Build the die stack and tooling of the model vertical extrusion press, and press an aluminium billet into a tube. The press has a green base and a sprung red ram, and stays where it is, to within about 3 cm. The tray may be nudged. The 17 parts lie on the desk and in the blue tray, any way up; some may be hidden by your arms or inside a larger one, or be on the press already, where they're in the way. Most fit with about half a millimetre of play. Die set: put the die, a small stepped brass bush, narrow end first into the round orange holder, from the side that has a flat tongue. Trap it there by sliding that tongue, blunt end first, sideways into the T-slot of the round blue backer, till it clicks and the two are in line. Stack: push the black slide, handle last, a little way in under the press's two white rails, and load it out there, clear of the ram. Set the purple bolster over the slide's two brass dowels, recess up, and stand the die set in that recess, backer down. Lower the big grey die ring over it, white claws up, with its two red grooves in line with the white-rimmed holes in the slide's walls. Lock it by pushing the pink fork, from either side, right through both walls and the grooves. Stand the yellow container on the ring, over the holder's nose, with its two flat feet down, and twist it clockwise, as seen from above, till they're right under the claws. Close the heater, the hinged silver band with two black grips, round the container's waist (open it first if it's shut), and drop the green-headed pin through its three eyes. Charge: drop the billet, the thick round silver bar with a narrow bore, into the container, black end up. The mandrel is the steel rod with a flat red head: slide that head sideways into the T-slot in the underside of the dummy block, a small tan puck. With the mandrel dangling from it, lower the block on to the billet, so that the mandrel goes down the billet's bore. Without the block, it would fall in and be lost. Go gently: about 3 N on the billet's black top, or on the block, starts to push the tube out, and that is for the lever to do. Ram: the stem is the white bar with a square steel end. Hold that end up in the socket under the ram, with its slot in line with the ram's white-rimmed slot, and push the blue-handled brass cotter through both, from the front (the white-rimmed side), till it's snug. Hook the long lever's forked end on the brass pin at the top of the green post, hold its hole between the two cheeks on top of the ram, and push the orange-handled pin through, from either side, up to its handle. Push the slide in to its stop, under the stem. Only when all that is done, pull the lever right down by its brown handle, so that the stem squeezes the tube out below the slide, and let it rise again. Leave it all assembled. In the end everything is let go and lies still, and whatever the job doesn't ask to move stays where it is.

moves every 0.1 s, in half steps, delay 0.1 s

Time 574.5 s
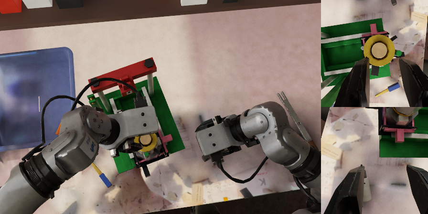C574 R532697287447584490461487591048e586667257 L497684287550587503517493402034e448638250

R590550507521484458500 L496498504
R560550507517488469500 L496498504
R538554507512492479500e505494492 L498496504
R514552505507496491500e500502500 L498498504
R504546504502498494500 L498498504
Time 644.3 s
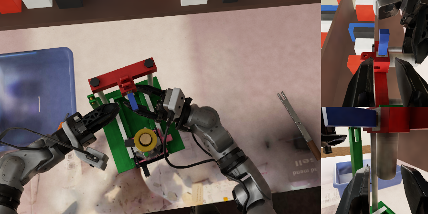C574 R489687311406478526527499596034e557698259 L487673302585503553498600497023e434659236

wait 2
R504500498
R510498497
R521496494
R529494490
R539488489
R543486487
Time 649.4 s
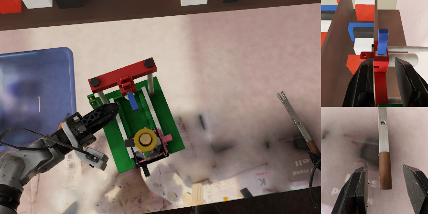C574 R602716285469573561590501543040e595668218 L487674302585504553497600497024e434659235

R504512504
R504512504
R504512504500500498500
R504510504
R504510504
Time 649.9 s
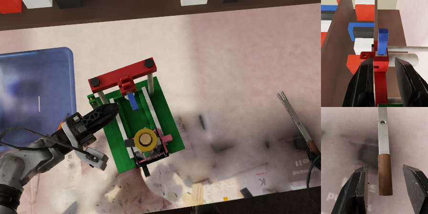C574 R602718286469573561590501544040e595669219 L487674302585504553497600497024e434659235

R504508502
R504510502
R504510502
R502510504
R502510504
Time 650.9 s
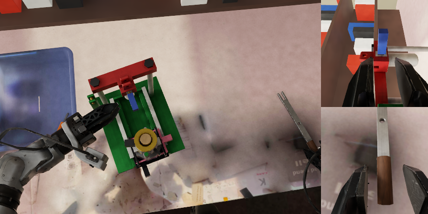C574 R602721288470573561590501544040e595672221 L487674302585504553497600497024e434659235

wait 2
R502500500500500498460
R502500500500500498460
R502500500500500498473
R500500500500500498484
R500500500500500498484
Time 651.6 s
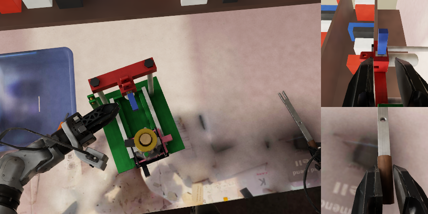C574 R602721288471573562590500543016e595672221 L487674302585504553497600497024e434659235

R500500500500498500484
hold
hold
hold
hold
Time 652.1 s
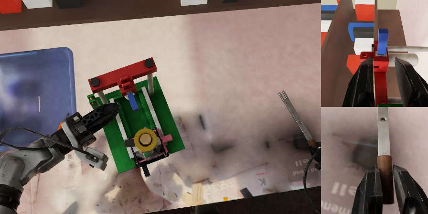C574 R603721288471573562590499544016e595672221 L487674302585504553497600497024e434659235

L487494491
L473488482
L472486476503506508500
L482490474507512517500
L496496478512520527500
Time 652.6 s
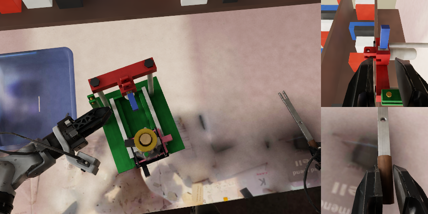C574 R603721288470573562590500544016e595672221 L483672298586506551494600498024e433658233

L502502480513524535500
L498520480512526545500
L492534477512526553500
L474554478509522561500
L461564481509518567500
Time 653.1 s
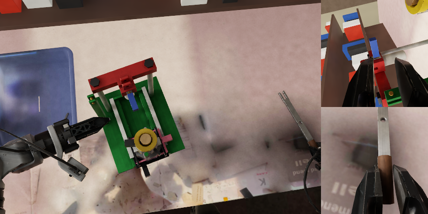C574 R603721288470573562590500544016e595672221 L481677293588532536462592511024e434656235

L445570488507512569500
L436568495508510571500
L428566502506508571500
L423562508506508571500
L421558514506506571500
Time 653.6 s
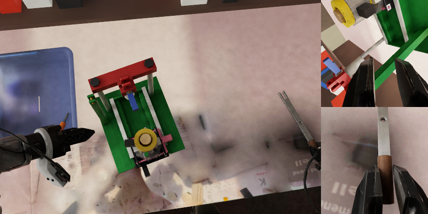C574 R603721288470573562590500544016e595672221 L467692291564570532423561519024e434655236

L416556517506506571500
L420556522506510571500
L420556524506512571500
L426556526507514565500
L433554529505514559500
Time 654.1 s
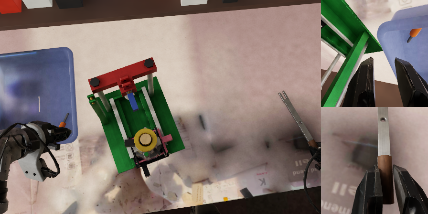C574 R603721288470573562590500544016e595672221 L451703295530590533406522525024e435655239

L454558526504510544500
L466562523503508532500
L482552519503504518500
L493538517503504510500
L495520512504500506500
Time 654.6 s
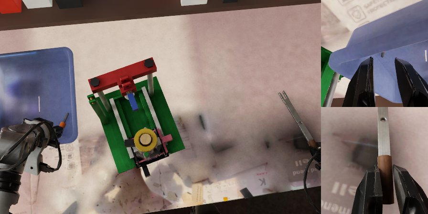C574 R603721288470573562590500544016e595672221 L443716299510594532405498532024e436658242

L495508508
L498500506
hold
hold
L500500504
L500500504
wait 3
L500506504
L502510506
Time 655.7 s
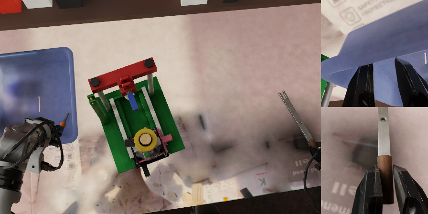C574 R603721288470573562590500544016e595672221 L443718300508594533405496532024e436659243

L502514506
L500514502
L500512502500502500500
L500512502
L500512502
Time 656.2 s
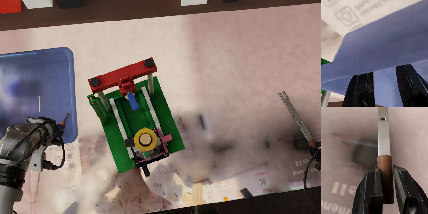C574 R603721288470573562590500544016e595672221 L443720301508594534406496533024e436660244

L500512502
L498508502
L498510500e504490504
L498510500e504490504
L500514498
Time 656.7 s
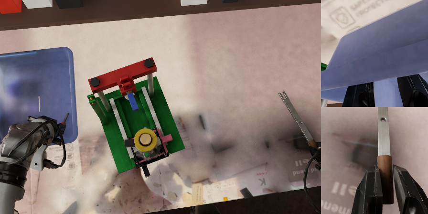C574 R603721288470573562590500544016e595672221 L444721302508593535406495534024e437660245

L498516496
L500512500
L500512500
L500510502
L500508502
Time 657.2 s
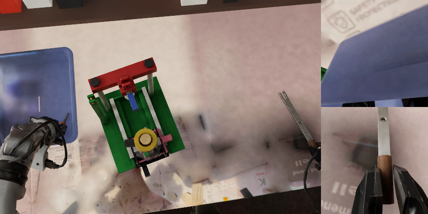C574 R603721288470573562590500544016e595672221 L443723302508594534406496533024e437660245

L502510502
L502510500
L502510500
L502510498
L502510500
L502510498
L502510498
L502510498
L502510498
L502510498
L502510498
L502510498
L502510498
L502510498
L502510498
L502510498
L502510498
L502510498
L502510498
L502512498
L504512498
L504514496498502498500
L504514496
L504514496
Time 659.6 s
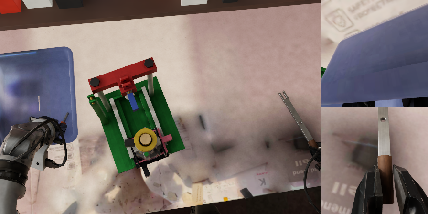C574 R603721288470573561590500544016e595672221 L443723302508594534406496532024e437660246

L504514496
L504516496
L504514496
L504514496
L504516496
L504516496
L504516496
L504516496
L504516496
L504516496
L504514496
L502514496
L504516494
L504518494
L504520494498504502500
L505522492
L505520492
L504520494
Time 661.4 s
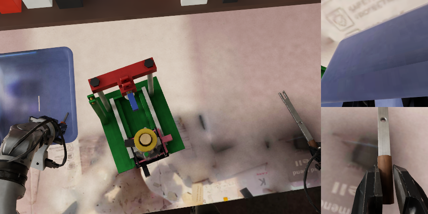C574 R603721288470573561590500544016e595672221 L443723302508593535406496533024e437660245

L505520492
L505520492
L505520492
L503520492
L503520492
L505520492
L505520492
L505520492
L503520492
L505520492
L505520492
L505520492496502500477
L505520492496502500477
L505520492496502500489
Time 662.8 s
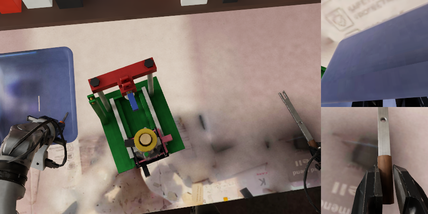C574 R603721288470573561590500544016e595671221 L443723302508593535406496533012e437660245

L505520492496502500489
L505520492496502500489
L503520492
L503520492
L505520492
L505520492
L505520492
L505520492
L503520492
L503520492
L503520492
L505520492
L505520492
L505520492
L505520492
R500484500 L505502492
R500468500 L505484492
R496442506504496498490 L507458491498498498490
R489424515512492501490 L507432493502492494490
R481418531524480498490 L511432491507480487490
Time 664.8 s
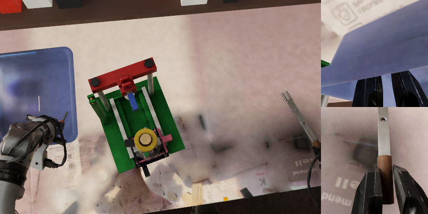C574 R603714287471574561589497545016e596668221 L443717302508593535405496531012e437658243

R475424540532472497490 L517442491510472481490
R470432550543460493490 L523450490514462471490
R470438554547456490490 L529446494519456465490
R468444554547452490490 L535440495518452455490
R462452547545452490490 L539434493514452449490
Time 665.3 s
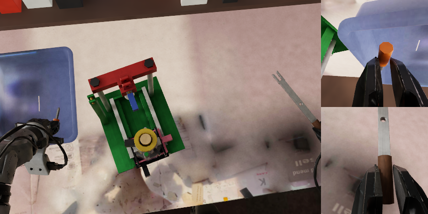C574 R598701297457558570575480563016e596669224 L445707300511588546401509505012e435655236

R452446550545452488490 L541426491509458443490
R444444552545454486490 L539420489503462438490
R427434554543456485490 L543408491501472432490
R415428555541458485490 L539400491500478428490
R404422550539460485490 L539394491500492424490
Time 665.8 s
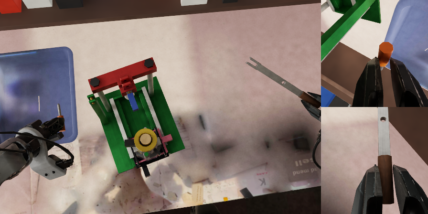C574 R583684312436536567545447572016e593674239 L454689298532576556418553476012e434653229

R398422548537464483490 L539386493502502424490
R393422540536466481490 L538384497510512429490
R387420537538468479490 L540384499517518435490
R383418529538468477490 L532402503520520447490
R380420522538468475490 L528414502521520458490
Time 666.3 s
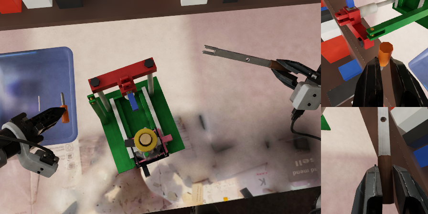C574 R561665323424527559519423560016e588671253 L462666299566549557451586484012e434653231

R376422514541470469490e457480565 L518436501519516467490
R375424510543472467490e449474566 L514448501516512475490
R378430500545472461490 L508468499509506485490
R380432494546474457490 L506482498505504490490e498512504
R387450487546474454490 L504488496502502494490e498512502
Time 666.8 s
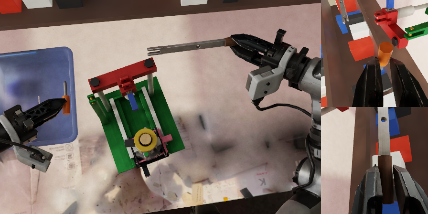C574 R535646325419528551488406532016e578665266 L464658299576534555463593494012e435654236

R395464486546474454490 L504484498504502494490
R407484481544474451490 L506476496508502497490
R414492477544474451490 L506488498504502496490
R426502474542476455490 L504494498
R432506474537476459490 L502496498
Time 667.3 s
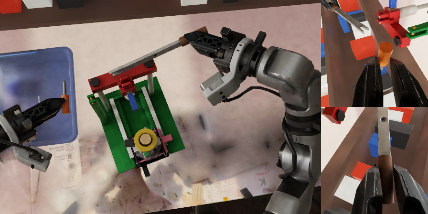C574 R516641321422540548453412497016e569657273 L464657300576533556464593495012e434655236

R438512475531480468490 L504494498
R438516475526484474490 L504496498
R450518478517490485490 L504496498
R459516481508492495490 L502494496
R475506488 L502496496
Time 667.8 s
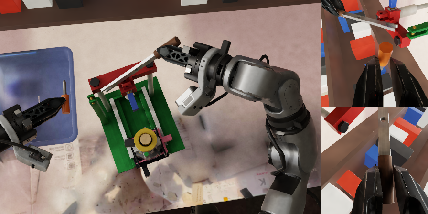C574 R506646318425545548440422480016e565656274 L464657300576533556464593495012e434655236

R483498491 L502494496
R487494493 L502494498
R487494493 L502494498
R489494491 L502494498
R487494491 L504494496
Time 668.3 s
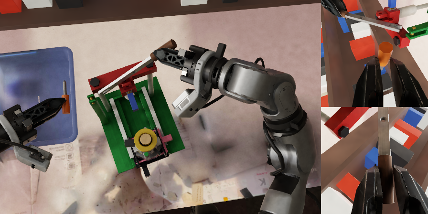C574 R505646318425545548441422480016e565657274 L464657300576533556464593495012e434655236

R489492491 L504494496
R489492493 L504494496
R489492493 L502494498
R489492493 L502494498
R489492493 L502494498
R489492493 L504494496
R489492493 L504494496
R491492493 L504494496
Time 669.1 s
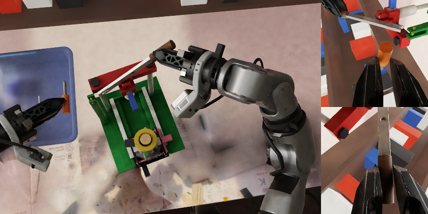C574 R505646317424545547441422479016e565657274 L464657300576533556464593495012e434655236

R494494496 L502494498
R496496496 L502494498
R496496496 L502494498
R496496496 L504494496
R496496496 L502494496
R496498496 L502494498
R496496498 L502494498
R496496498 L504494496
L504494496
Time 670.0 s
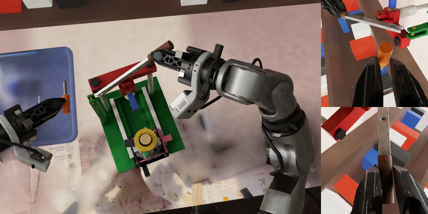C574 R504645317424545547441422478016e564656275 L465657300576533556464593495012e434655236

L502494498
L502494498
L502494498
L504494496
L504494496
L502494496
L502494498
L502494498
L502494496
L502494498
L502494496
L502494496
L502494496
L502494498
L502494498
L502494496
L504494496
L504494496
L506490496502504496490
L506486494502504494490
L509486493502504494490
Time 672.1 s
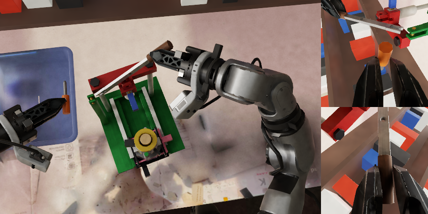C574 R504645317424545547441422478016e564656275 L465657299577533555464593495012e434655236

L504488494502502494490
L500494498
L500498500502500498490
L500502502
L498502500
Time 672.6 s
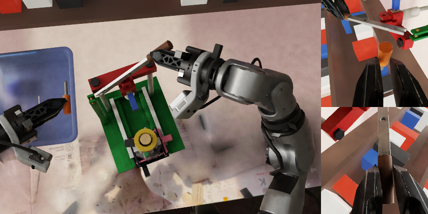C574 R504645317424545547441422478016e564656275 L465657299577532555464593496012e434655236

hold
L502496498
L502496498
L502496498
L502494498
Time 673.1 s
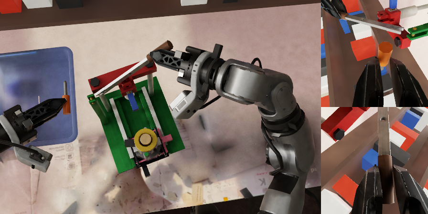C574 R504645317424545547441422478016e564656275 L465657299577532555464593496012e434655236

L502494498
L502494498
L504494498
L504494498
L502494498
L502496498
L502496498
L502496498
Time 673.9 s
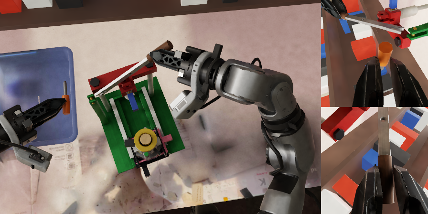C574 R504645317424545547441422478016e564656275 L465657299577532555464593496012e434655236

L502496498
L502496498
L502496498
L502496498
L502496498
L502496498
L502496498
L502496498
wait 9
R498504498
R494506498
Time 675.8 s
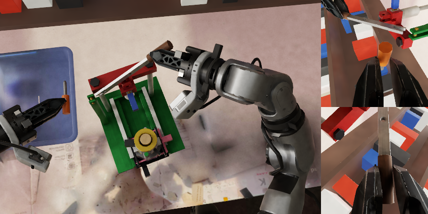C574 R504645317424545547441422478016e564656275 L465656299577531555465594496012e434655236

R494506498
R494508500
R496512500
R496512500
R496512502
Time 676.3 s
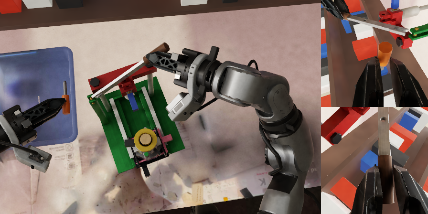C574 R502646316423544546442422478016e564657275 L465656299577531555465594496012e434655236

R496508502
R498510502
R500508502
R500508502
R502506502
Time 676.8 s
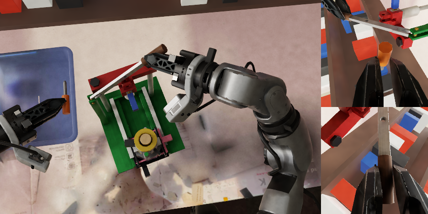C574 R501646316423544546442422478016e564657275 L465656299577531555465594496012e434655236

R502506502
R502506502
R502506502
R502506502
R502504502
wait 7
R500502500
R500504500
R500504500
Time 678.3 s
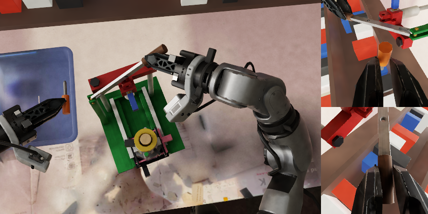C574 R502648316424545547441422478016e564658275 L465656299577531555465594496012e434655236

R498502498
R498502498
R498502500
R500502500
R500504500502498500490
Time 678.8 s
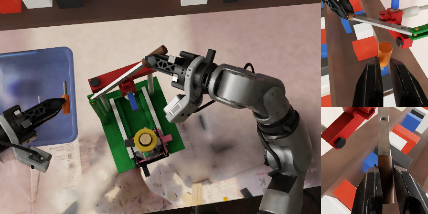C574 R501648316424545547441422478016e564659275 L465656299577531555465594496012e434655236

hold
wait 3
R500500500
R498500498
hold
R496502498
